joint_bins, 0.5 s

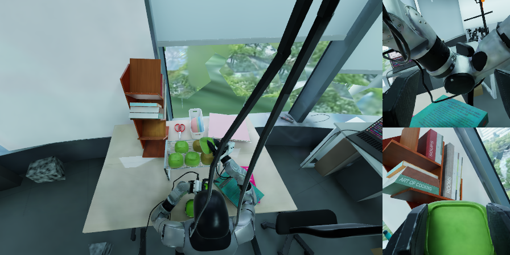R joints -57 -34 0 -17 91 32 -30, 388 -58 352, 85 47 22, 52 -70 -49, 48. L joints -35 32 -24 -30 -47 15 -47, 175 -66 247, -20 -96 22, -96 14 -23, 62. Camera -115 66 1021, 67 -3 -74, -6 -100 -1

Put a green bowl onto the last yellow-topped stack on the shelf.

105 126 161 138 128 155 68 13 122 139 109 174 164 88 59 190
